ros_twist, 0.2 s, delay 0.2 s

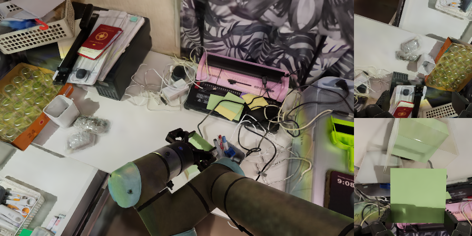R 449 -77 145, 59 -57 -57, 69 72 0, 75. L 380 369 438, 49 1 -87, 1 100 2, 88. Camera 158 -2 762, 52 1 -86, 1 -100 0

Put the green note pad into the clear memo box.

right_twist: {linear: {x: -0.013, y: 0.006, z: -0.042}, angular: {x: 0.02, y: 0.02, z: -0.26}}
right_gripper: {position: 0.064}
left_twist: {linear: {x: 0.000, y: 0.000, z: 0.000}, angular: {x: 0.00, y: 0.00, z: 0.00}}
left_gripper: {position: 0.088}
